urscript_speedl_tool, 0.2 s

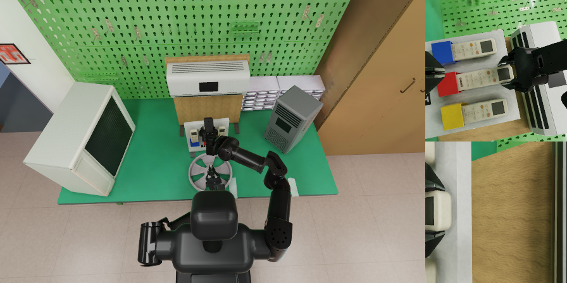R -32 1087 750, -11 50 86, 99 1 12, 46. L -14 1202 550, -18 -17 97, 96 19 21, 0. Camera 1394, 0 86 52, 100 0 0

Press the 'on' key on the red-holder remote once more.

speedl(in_tool([-0.022, 0.000, 0.014, 0.00, 0.00, 0.00]), a=5) # right
rq_move(251) # right
speedl(in_tool([0.000, 0.000, 0.000, 0.00, 0.00, 0.00]), a=5) # left
rq_move(255) # left
